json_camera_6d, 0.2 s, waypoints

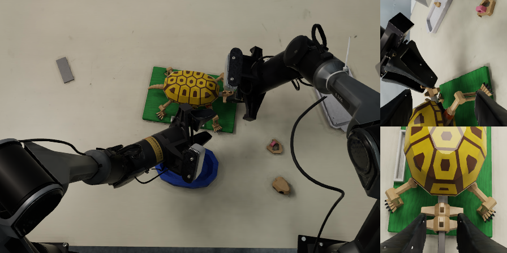R 96 -77 859, -50 21 84, 14 -94 32, 31. L 37 -1 814, 78 -35 52, -11 74 67, 59. Camera 865, -1 -33 -94
{"right": {"position": [0.096, -0.077, 0.859], "rotation": [-0.856, -0.273, -0.439, 0.137, -0.939, 0.315], "gripper": 0.031}, "left": {"position": [0.037, -0.001, 0.814], "rotation": [0.621, 0.575, -0.533, -0.113, 0.738, 0.666], "gripper": 0.059}}

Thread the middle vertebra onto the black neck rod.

{"right": {"position": [0.096, -0.078, 0.858], "rotation": [-0.854, -0.277, -0.441, 0.141, -0.938, 0.317], "gripper": 0.026}, "left": {"position": [0.037, -0.002, 0.814], "rotation": [0.621, 0.580, -0.527, -0.113, 0.731, 0.673], "gripper": 0.060}}
